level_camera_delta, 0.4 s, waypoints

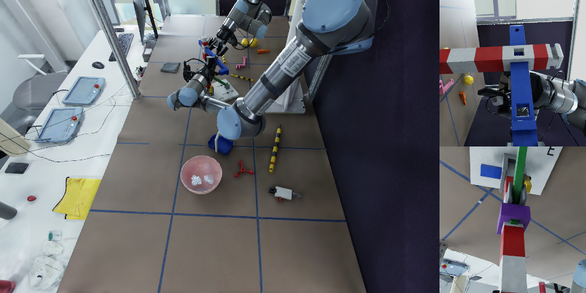R -67 720 1138, -58 65 -49, 64 0 -76, 59. L -32 666 1016, 40 1 92, 0 -100 1, 26. Camera 1016, -1 82 58, 100 2 0

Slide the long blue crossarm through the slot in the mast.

R500500500500500500501 L493500515500500500474
